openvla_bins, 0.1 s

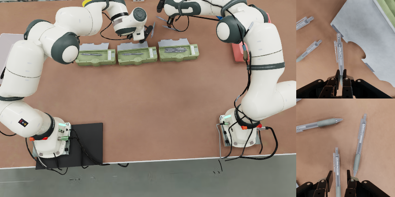R 155 -516 1339, -2 31 95, 37 -88 30, 32. L -103 -436 1289, -18 -6 98, -55 83 -5, 10. Camera 1105, 0 -35 -94

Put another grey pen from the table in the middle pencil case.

128 128 128 128 128 128 91 129 138 122 129 123 115 0
